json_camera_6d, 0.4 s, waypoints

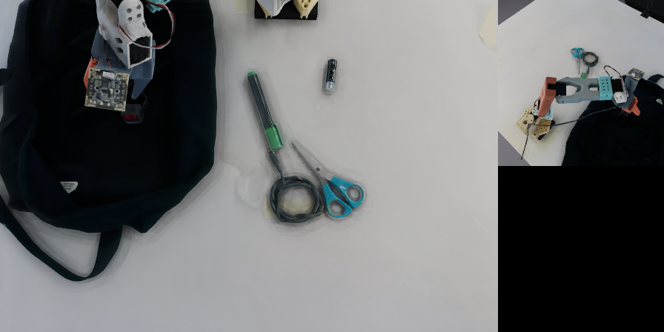R -168 -98 483, -24 44 87, 97 11 21, 45. Camera 530, -5 -23 -97
{"arm": {"position": [-0.168, -0.098, 0.483], "rotation": [0.002, -0.893, 0.451, 0.972, 0.109, 0.210], "gripper": 0.045}}

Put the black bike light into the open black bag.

{"arm": {"position": [-0.166, -0.100, 0.474], "rotation": [-0.003, -0.884, 0.468, 0.966, 0.118, 0.229], "gripper": 0.046}}
